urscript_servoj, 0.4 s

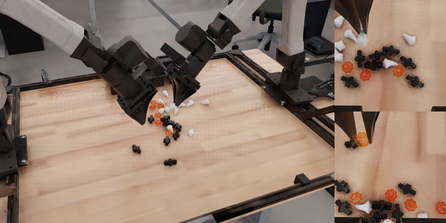R joints 3 100 54 -1 -7 -8, 11 -50 67, -7 67 -74, 99 12 1, 6. L joints -14 95 54 -14 -7 -11, -44 90 76, 3 -58 -81, -100 -8 2, 19. Camera -727 264 595, 77 -29 -57, -35 -94 0
servoj([0.0441, 1.7524, 0.9432, -0.0252, -0.1152, -0.1379]) # right
rq_move(234) # right
servoj([-0.2445, 1.6649, 0.9489, -0.2430, -0.1177, -0.1946]) # left
rq_move(189) # left

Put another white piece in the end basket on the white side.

servoj([-0.2896, 1.6669, 1.0942, -0.3843, -0.2319, -0.3255]) # right
rq_move(255) # right
servoj([0.1336, 1.6526, 1.1162, -0.4642, 0.1328, 0.1949]) # left
rq_move(255) # left
